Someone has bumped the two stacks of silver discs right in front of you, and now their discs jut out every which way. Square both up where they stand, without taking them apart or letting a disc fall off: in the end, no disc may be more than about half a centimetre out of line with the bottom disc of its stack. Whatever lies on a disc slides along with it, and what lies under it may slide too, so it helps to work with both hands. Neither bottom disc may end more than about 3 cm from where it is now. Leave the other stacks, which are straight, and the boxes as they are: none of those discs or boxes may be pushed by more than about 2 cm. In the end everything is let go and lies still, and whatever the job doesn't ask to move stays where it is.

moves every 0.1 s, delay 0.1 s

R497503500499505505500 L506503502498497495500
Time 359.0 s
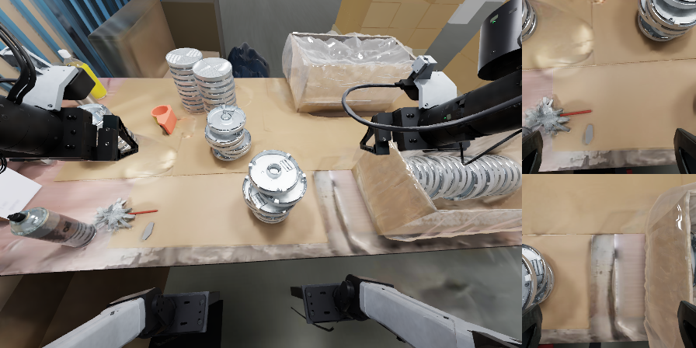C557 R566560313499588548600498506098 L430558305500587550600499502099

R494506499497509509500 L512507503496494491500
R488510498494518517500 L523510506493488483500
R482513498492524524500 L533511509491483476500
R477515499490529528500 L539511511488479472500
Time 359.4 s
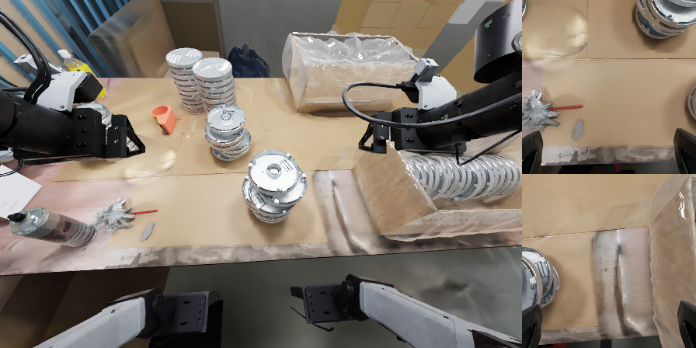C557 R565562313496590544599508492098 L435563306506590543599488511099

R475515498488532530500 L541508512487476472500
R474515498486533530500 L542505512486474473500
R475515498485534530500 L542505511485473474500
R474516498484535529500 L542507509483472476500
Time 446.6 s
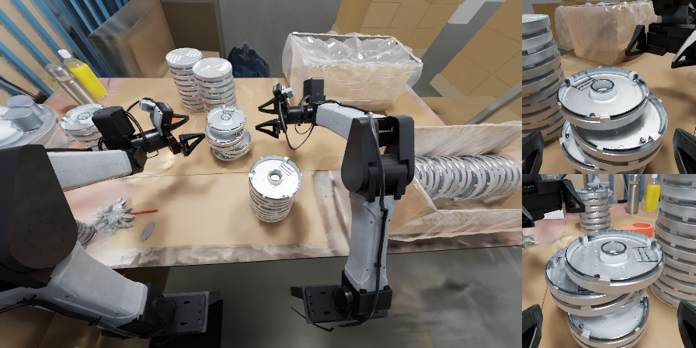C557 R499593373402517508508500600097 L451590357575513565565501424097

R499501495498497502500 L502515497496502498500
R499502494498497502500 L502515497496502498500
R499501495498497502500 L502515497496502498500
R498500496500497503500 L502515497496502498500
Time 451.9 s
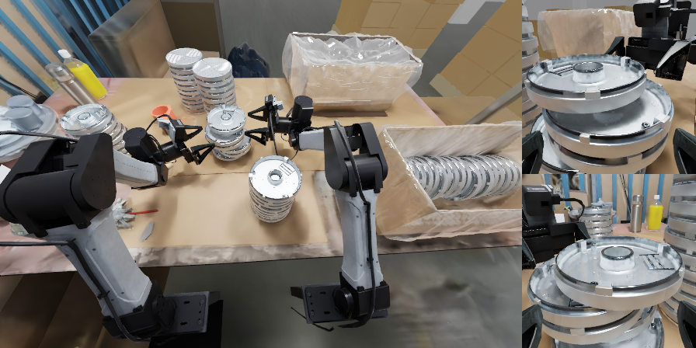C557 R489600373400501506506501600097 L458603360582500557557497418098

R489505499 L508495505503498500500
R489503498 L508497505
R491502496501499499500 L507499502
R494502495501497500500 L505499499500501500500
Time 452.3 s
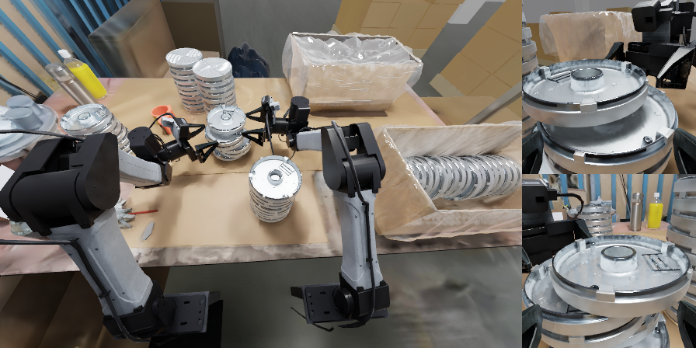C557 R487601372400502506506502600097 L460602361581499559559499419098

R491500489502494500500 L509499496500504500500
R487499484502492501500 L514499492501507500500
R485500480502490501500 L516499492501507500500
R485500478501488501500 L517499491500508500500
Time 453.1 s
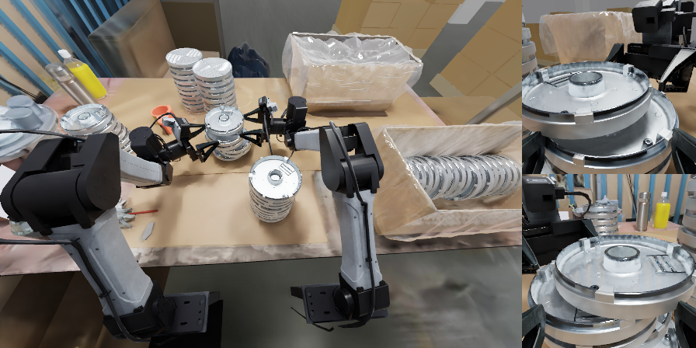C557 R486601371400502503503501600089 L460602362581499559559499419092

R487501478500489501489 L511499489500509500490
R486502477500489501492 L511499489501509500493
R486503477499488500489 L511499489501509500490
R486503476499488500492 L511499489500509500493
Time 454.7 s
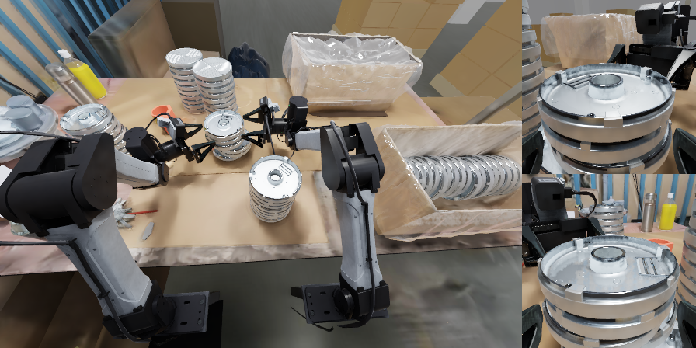C557 R485601369400502499499500600097 L458602361581499559559499419097

R486502488500496500500 L514501498500503500500
R486502485499494500500 L515502495500505500500
R486502483499493500500 L515502494500506500500
R484502481499492500500 L517502493500507500500
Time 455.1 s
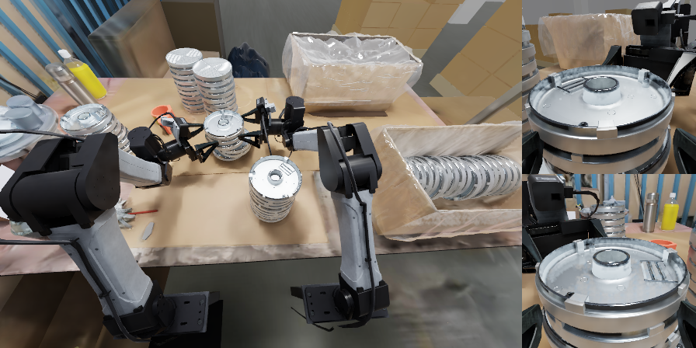C557 R484601369400502499499500600097 L460602361581499558558499419097

R487502481499492500490 L514501493500507500490
R489502482499491500490 L512501492500507501490
R489502481499491500490 L512501492500507501490
R490501481499491501494 L511501491500508501494
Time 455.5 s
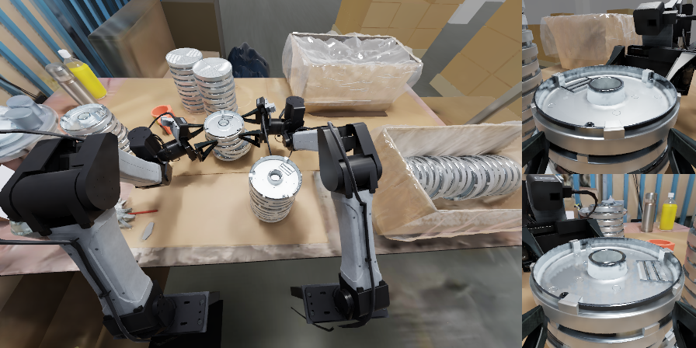C557 R484601369400502499499500600089 L459602362581499559559499419087

R491502482499491501485 L510500490500508500487
R492503483499492500487 L508500490500508500488
R494504487498494500492 L506500492500506500493
R496504490498496500500 L503500494500504500500
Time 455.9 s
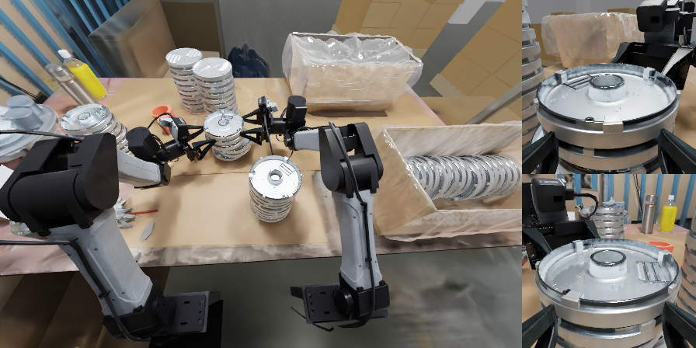C557 R485600369400502499499499600075 L458602361581499559559499419075

R503504495498497500500 L496500494500503500500
R511505499498499500500 L489500494
R515515498498499499524 L487510491499504501524
R516525496498498498524 L485520490499504503525
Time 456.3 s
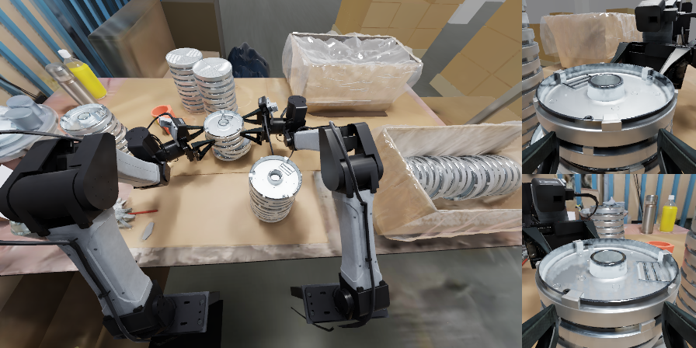C557 R486600369400502499499499600086 L457602360582499558558498418085

R514524496499498499512 L488519492499503502513
R509518495 L494516494500503502500
R504514493 L498511496
R502511493 L498509497
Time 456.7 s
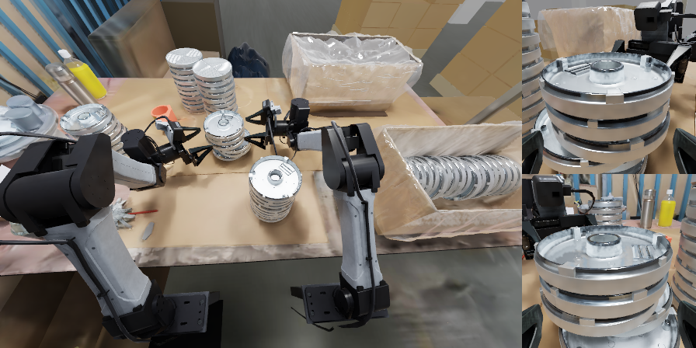C557 R489604370400503499499499600097 L455605359583501557557499418097

R502510493 L497508497
R502510493 L497508497
R502511493 L497508498
R502511493 L497508498
R502511493 L497508498
R502511493 L497508498
R502511493 L497508498
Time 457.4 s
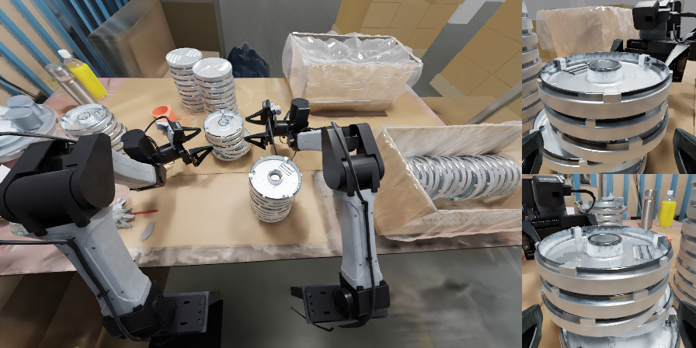C557 R489604370400503499499499600097 L455605359583501556556499417097

R502510494 L496507498
R502508496 L497505499
R501503498 L499502499
hold
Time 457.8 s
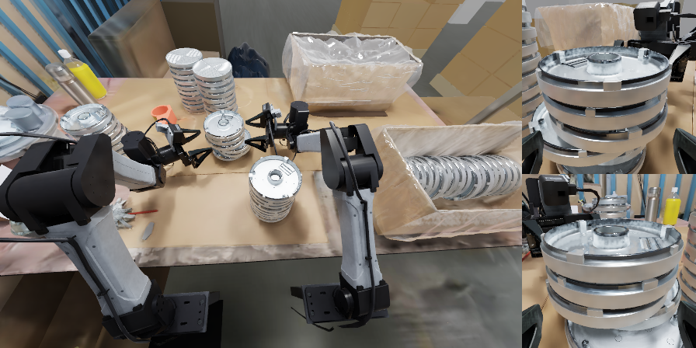C557 R489606369400503497497500600097 L455607359583501556556498417097

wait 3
R510501501 L492501496500501500500
R519501503 L484501492500502500500
R517500503 L485500493
R511499501 L492500495
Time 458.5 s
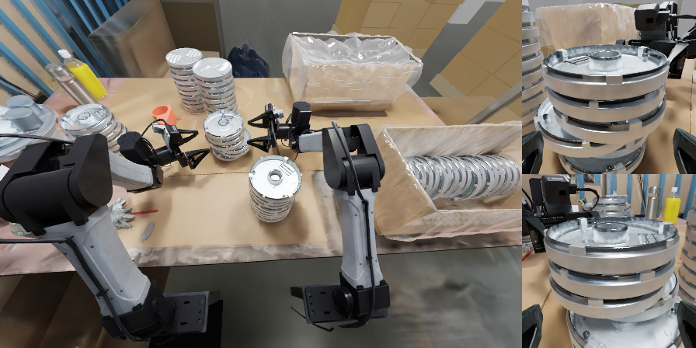C557 R493607369400503498498500600097 L450607357583501555555498417097

R502498499 L501499497
R498498498 L503499498
R497498498 L502500499
R497498498
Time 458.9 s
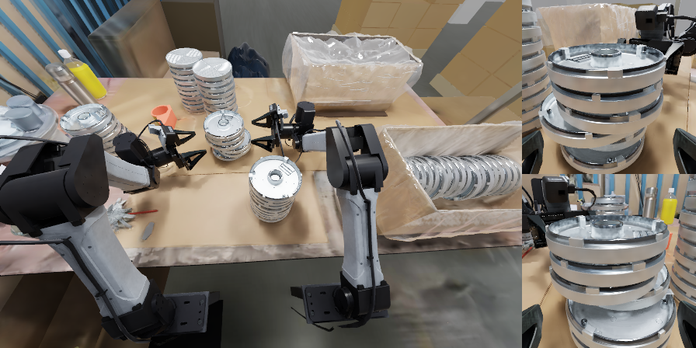C557 R494607370400503498498499600097 L450607357584501554554499416097

R497498498
R498498499
R498498499
R498498499
R498498499
R499498499
R499498499
R499498499
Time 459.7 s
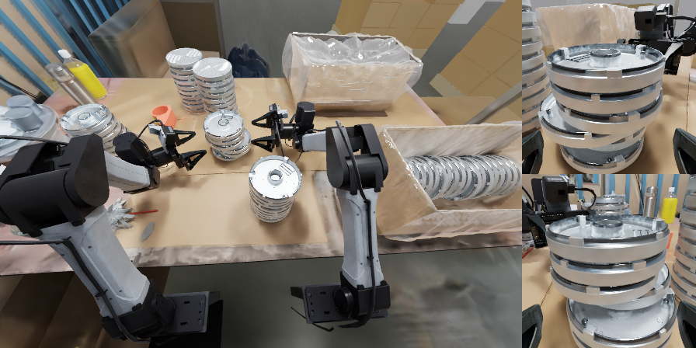C557 R494607369400503498498500600097 L450607356584501554554499416097

R499498499
R492487500500500502500 L508488505502498497500
R485476500500500504500 L515477510503496495500
R479482499494501503500 L518483513499495494500
R473494499488502501500 L520492515496494494500
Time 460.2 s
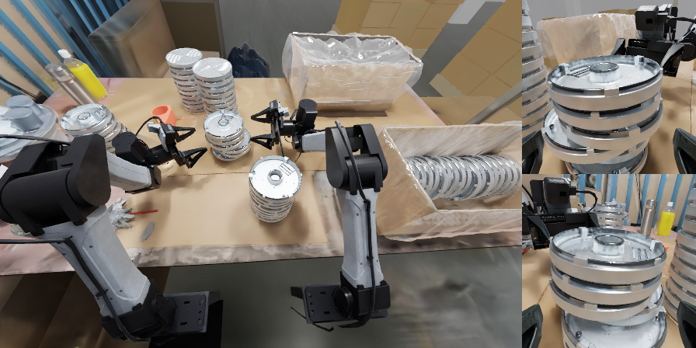C557 R492601369400499497497492600097 L453603358584497554554502416097

R479499501490503500500 L511494512498494496500
R488499504495504500500 L504495509499495497500
R496499506496504500500 L499496507499496498500
R498499506497504500500 L499497506499496498500
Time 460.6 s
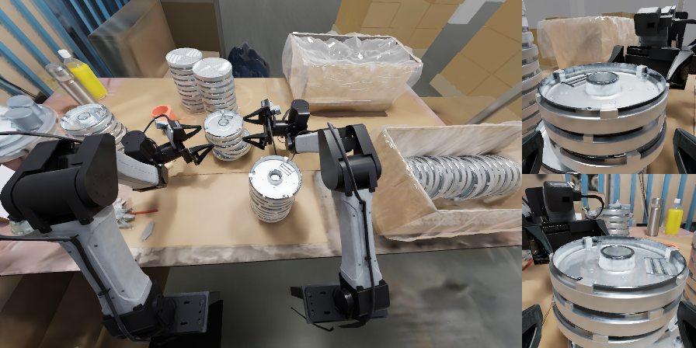C557 R487601368400499496496498600097 L456602359583497556556500417097

R498499506497503500500 L500497505500497499500
R499499505497503500500 L500497504
R499498505498503500500 L500497504
R499498505498503500500 L500497504
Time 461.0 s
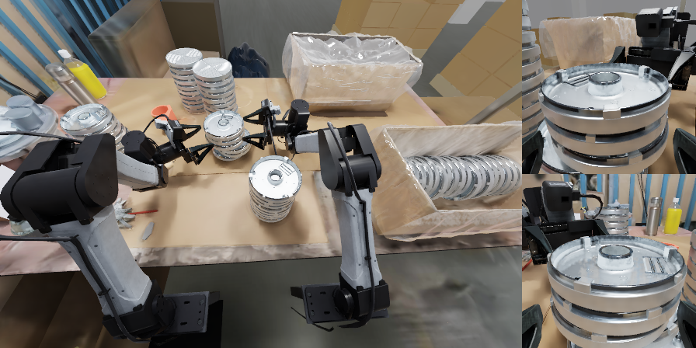C557 R487601368400500496496498600097 L456602360582497557557500418097

R499498505498503500500 L500497504
R499498505498503500500 L500497504
R498498505498503500500 L500497504
R498497505499503500500 L501497504
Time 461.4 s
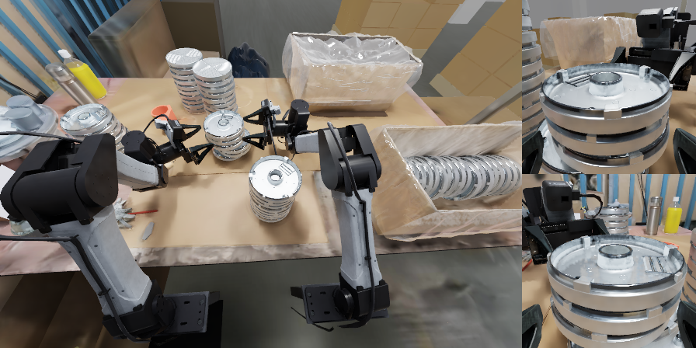C557 R487601368400500496496499600097 L456602360582496558558499418098

R499497505499503500500 L501497503
R499497505499503500500 L501498502
R499497505499503501500 L501498501
R499496505499503501500 L501497501
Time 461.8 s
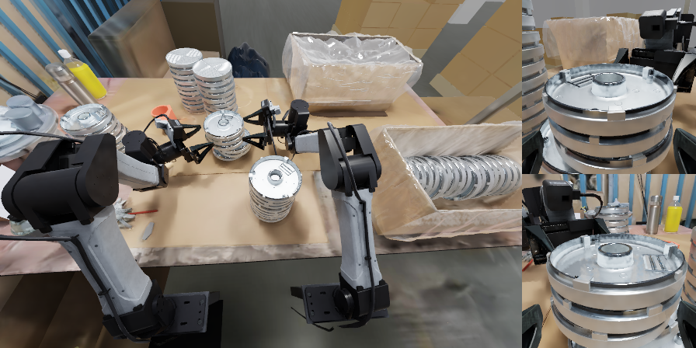C557 R487601368400500496496499600097 L456602360581496558558499419098

R499497505499503500500 L501498501
R498499505498503500500 L501498501
R498499505499503500500 L501498501
R499498505500503500500 L501498500
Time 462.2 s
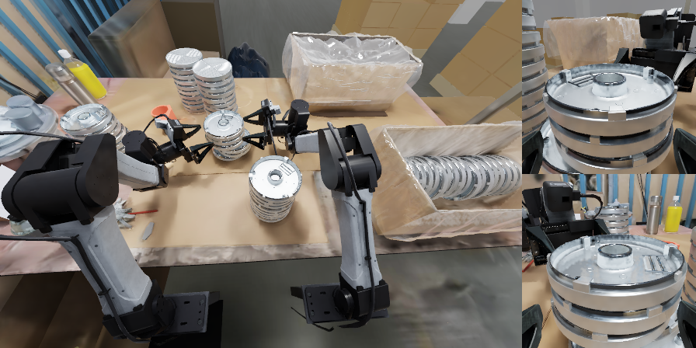C557 R487601368400500496496500600097 L456602361581496559559499419098

R499497505500503500500 L501498500
R499497505500503500500 L501498500
R499497505500503501500 L501498501
R499496505500503501500 L501498501
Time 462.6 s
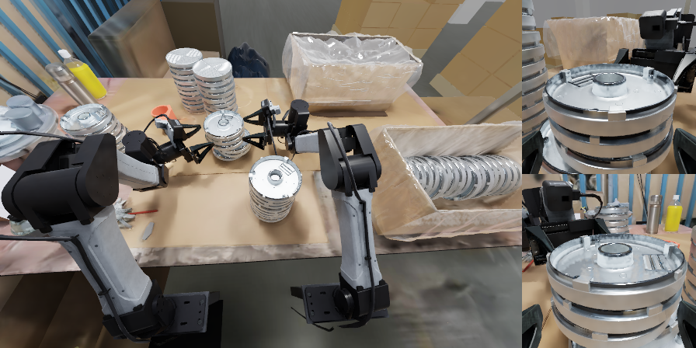C557 R487601368400500496496500600097 L456602361581496559559499419098

R499497505500503500500 L500498501
R498499505498503500500 L500498500
R498498505499503500500 L500498500
R499497505500503500500 L500498500
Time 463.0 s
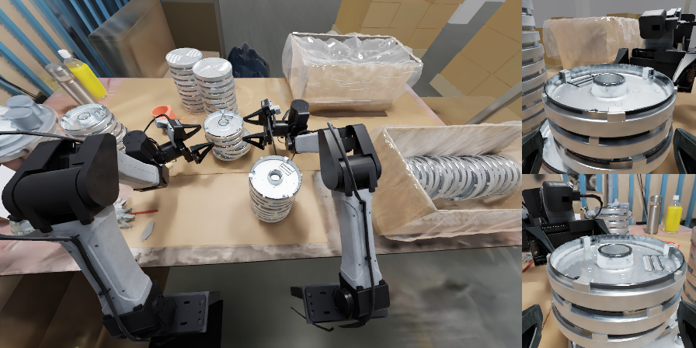C557 R487601368400500496496501600097 L456602361581496558558498419098

R499497505500503500500 L500498500
R499497505500503500500 L500498500
R499497505501503501500
R499496505501503501500
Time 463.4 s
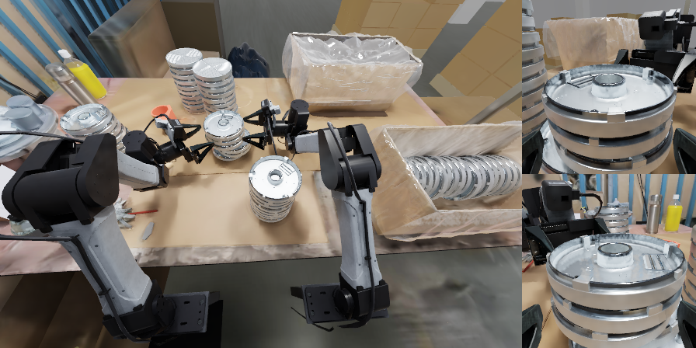C557 R487602368400500496496500600097 L456602361581496558558499419098

R498497505
R498499505498503500500
R499499505499503500500
R505499505 L495499496500502500500
R512498505499502500500 L490499491500504500500
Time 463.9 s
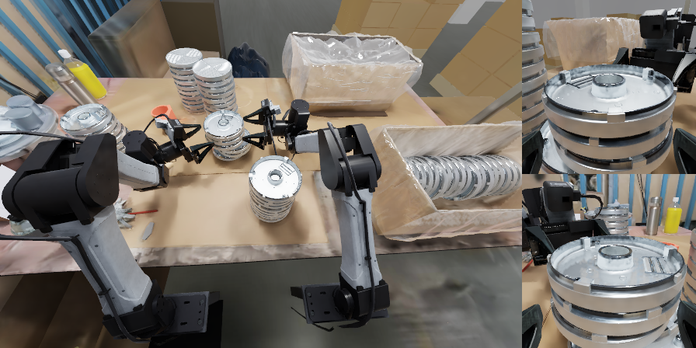C557 R487601368400499496496499600097 L456602360581496558558499419098

R509510504498501499500 L491510492498504503500
R508522504499502497500 L493522493496504505500
R498520502500502497500 L500518498499501505500
R488512501504502499500 L507507502504500505500
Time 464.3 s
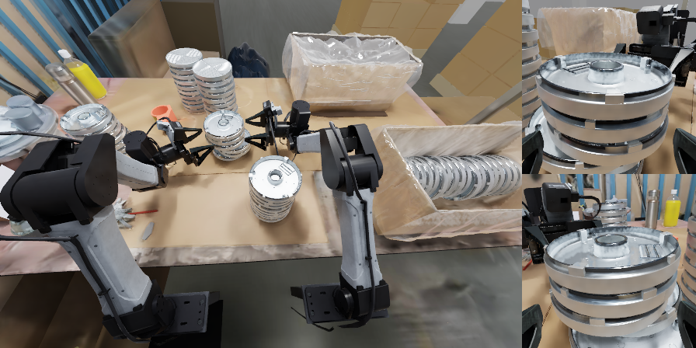C557 R489606368400502497497505600097 L456606359583500556556495418098

R489504502505502500500 L506504503503499503500
R492503503502503500500 L503503502
R494502503 L501504501
R496502503 L499504500
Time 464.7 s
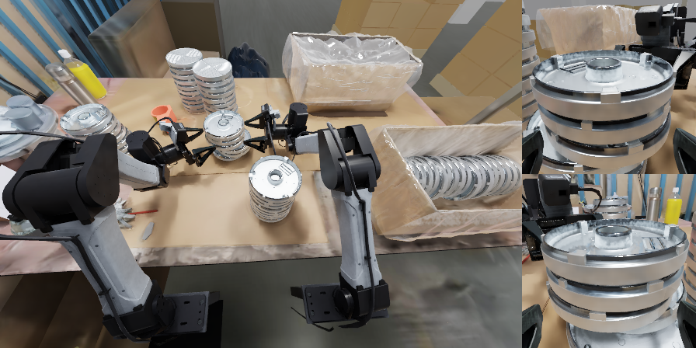C557 R488606368400502497497501600097 L457606360582500557557498418098

R496502503 L500503500
R496502502 L500504500
R496502503 L500504500
R496501502 L500503499
R496501502 L500504499
R496501502 L500504499
R496501503 L500504499
R496501503 L500504499
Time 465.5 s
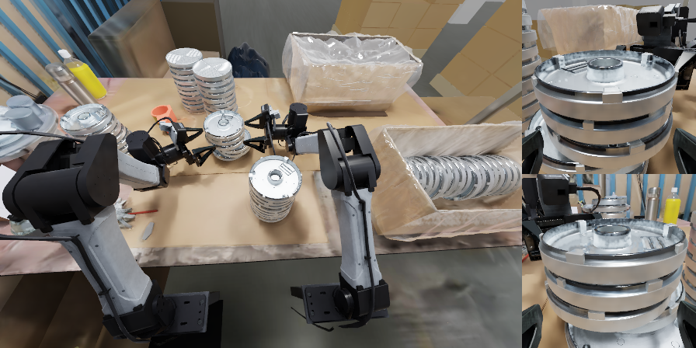C557 R487606368400502498498501600097 L457606360582500557557498418098

R497501502 L500504499
R497501502 L500504499
R497501502 L500503499
R497501502 L500503499
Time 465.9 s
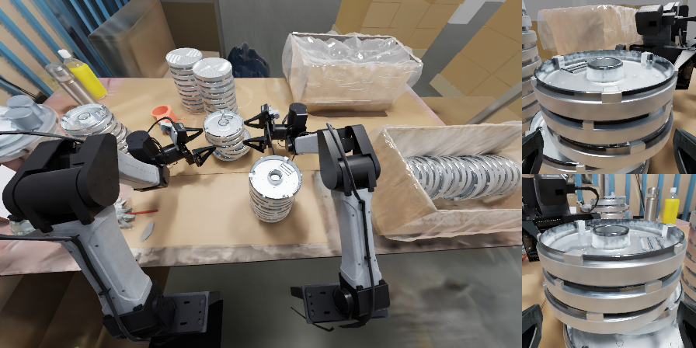C557 R487606368400502499499501600097 L457606360582501557557500418098

R497501501 L500502499
R497501501 L500502500
R498501501 L500502499
R499501501
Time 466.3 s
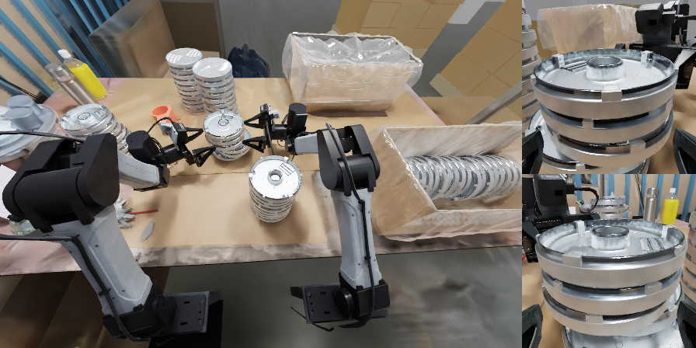C557 R487606369400502499499501600097 L457606360582501557557499418098

R499501501
R499502501
R499501501
hold
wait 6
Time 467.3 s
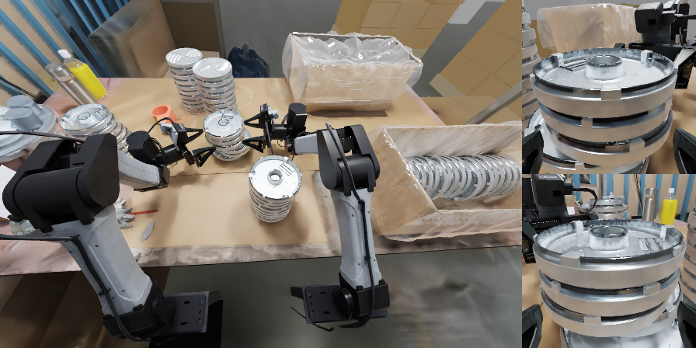C557 R487606369400502500500500600097 L457607360582501557557499418098

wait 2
R495501500 L505502503499499500500
R490501499 L510502506499498500500
R487500498 L512502506
R487499498 L512501506
R490497495500498500500 L510501502500500501500
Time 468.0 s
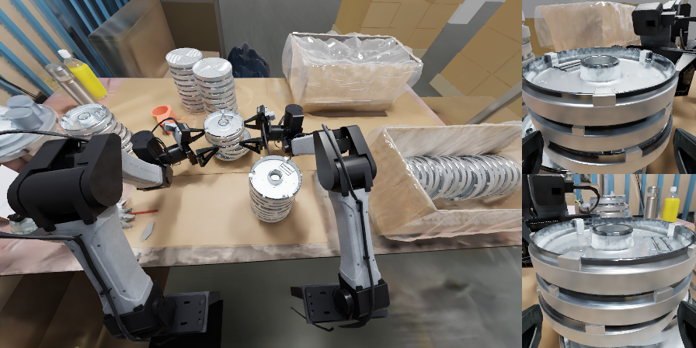C557 R483607368400502500500500600097 L460607361582502558558498418098

R490498490500495500500 L511500497501504500500
R489497487500493500500 L512499496501505500500
R487497485500492500500 L513498495501505500500
R485497481500491500495 L515498493501507500500
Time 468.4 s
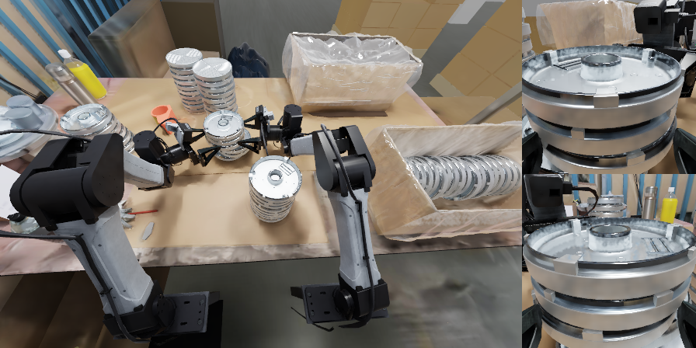C557 R483607368400502501501500600098 L460608361581502558558498419098

R483497478500489500495 L518498491501509500500
R485497479499489500491 L516498490501509500492
R486497480499489500494 L515498490501509500492
R488496481499490501486 L514498489501510500485
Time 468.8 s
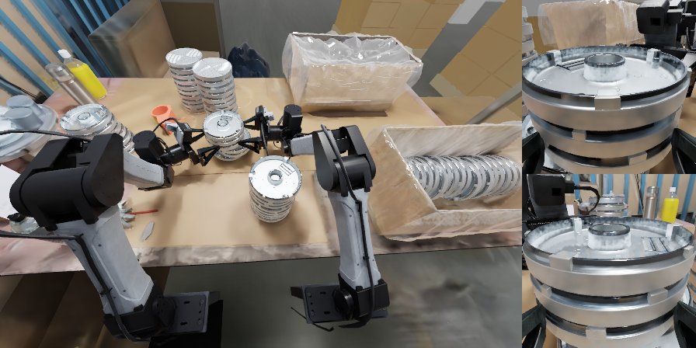C557 R483608368400502500500499600090 L460608361581502559559498419093

R489495482500490501488 L512498489501510500487
R493497486499492500491 L508497492501507500490
R495497491499495500500 L506497495502505500500
R504497496499497500500 L497498495502503500500
